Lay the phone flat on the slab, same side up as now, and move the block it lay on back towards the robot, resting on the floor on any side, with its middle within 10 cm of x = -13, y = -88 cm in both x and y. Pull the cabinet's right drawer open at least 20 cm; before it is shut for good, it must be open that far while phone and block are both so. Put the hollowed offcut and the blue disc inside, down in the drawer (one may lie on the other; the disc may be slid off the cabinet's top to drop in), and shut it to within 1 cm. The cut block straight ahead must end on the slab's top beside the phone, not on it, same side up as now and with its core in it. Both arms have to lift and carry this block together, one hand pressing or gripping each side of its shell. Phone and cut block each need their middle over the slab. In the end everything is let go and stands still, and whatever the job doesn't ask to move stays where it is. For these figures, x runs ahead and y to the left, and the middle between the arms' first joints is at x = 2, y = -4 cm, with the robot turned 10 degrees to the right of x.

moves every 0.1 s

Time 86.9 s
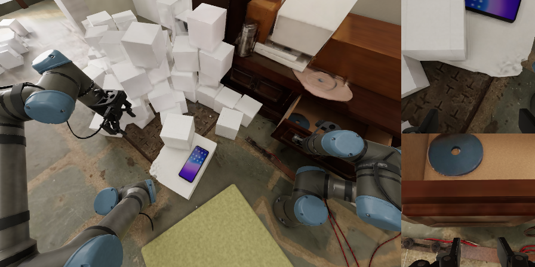C562 R618664322529588537578500438044 L420634334526597495481500402087

hold
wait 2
R503506503
R505511505
R507514507
R506514507
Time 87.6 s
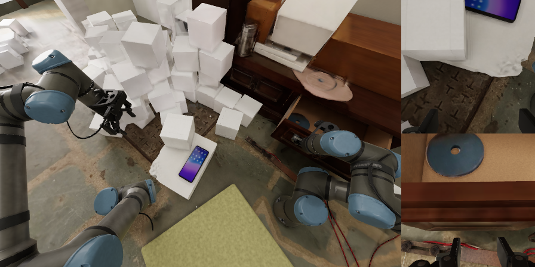C562 R619668323529588537578500438044 L420634334526597495481500402087

R506513508
R505512507
R507508509501500499500
R509504511
R511501513502501498500
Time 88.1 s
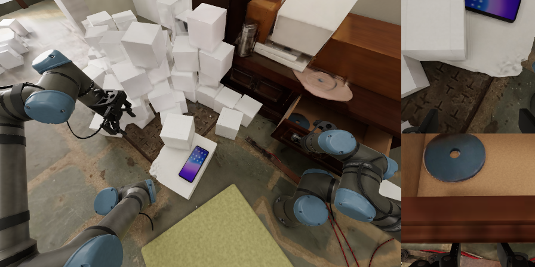C562 R623672328530588538578500438044 L420634334526597495481500402087

R511501513502501498500
R510502513502500498500
R510502513502500498500
R510502513502500498500
R509501510502500498500
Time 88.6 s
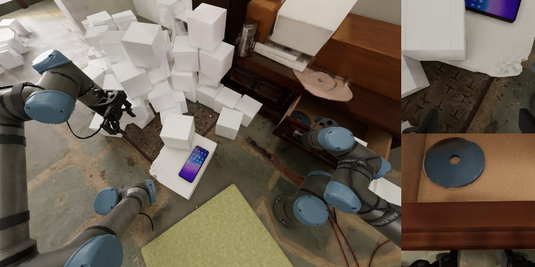C562 R627672333532585541578501437044 L420634334526597495481500402087

R509501511502500498500
R509501511502500498500
R511501513502500498500
R511501513502500498500
R511502513502500498500
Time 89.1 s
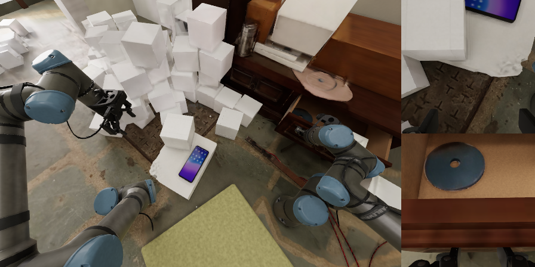C562 R632672339535583544578501437044 L420634334526597495481500402087

R511502513502500498500
R511502512502500498500
R509501510
R509501510502500498500
R509501512502500498500
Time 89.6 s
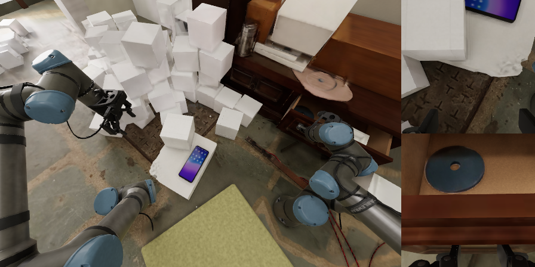C562 R636672344537581546578501437044 L420634334526597495481500402087

R511502513502500497500
R511502513502500498500
R511502512502500498500
R510501513502500498500
R510502513502500498500
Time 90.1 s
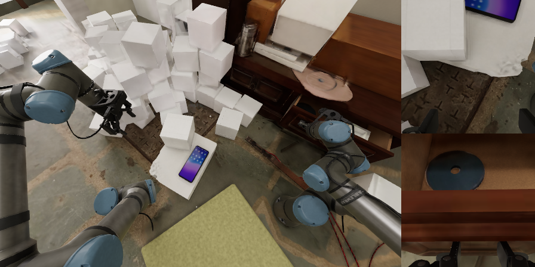C562 R641673350539578549578500438044 L420634334526597495481500402087

R509502511
R509502510502500498500
R509501511
R510501513502500498500
R511501513502500498500
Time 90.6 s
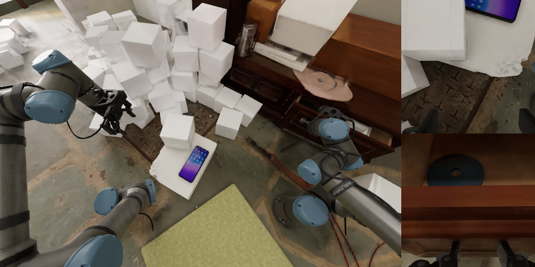C562 R645673355541575552578500438044 L420634334526597495481500402087

R510501513503500498500
R511502512502500498500
R511502512502501498500
R509502510
R509501511502500498500
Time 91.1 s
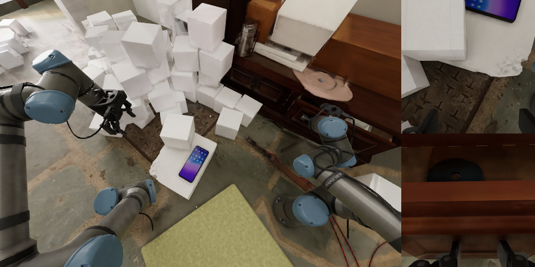C562 R649674361544572554578500437044 L420634334526597495481500402087

R509500512
R510500513502500498500
R510501513502500498500
R510501513503500498500
R511501513502500498500
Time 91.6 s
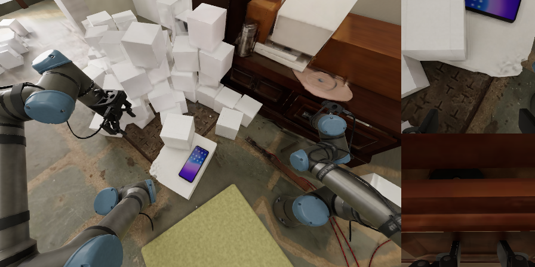C562 R654674367545569557578500438044 L420634334526597495481500402087

R510502512502500498500
R509501511
R506500508
R505500506
R504500506
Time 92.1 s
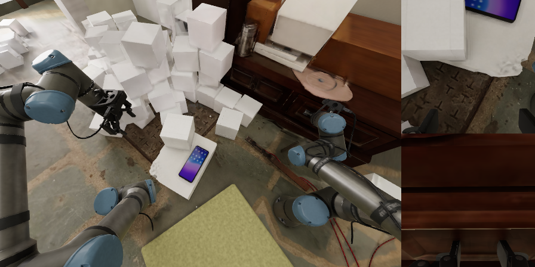C562 R657674370546567558578500438044 L420634334526597495481500402087

R504500506
R503500505
R503499505
R503499505
R502499504
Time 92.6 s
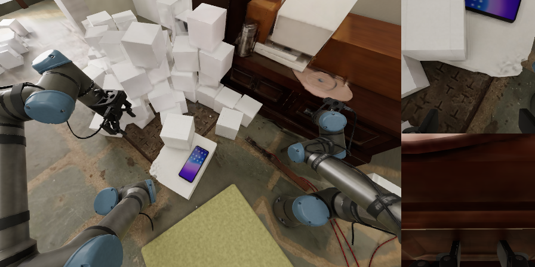C562 R659674373546567558578500438044 L420634334526597495481500402087

R501500502
hold
R498494498501500500540
R496490496500500500540
R494486493500500500540
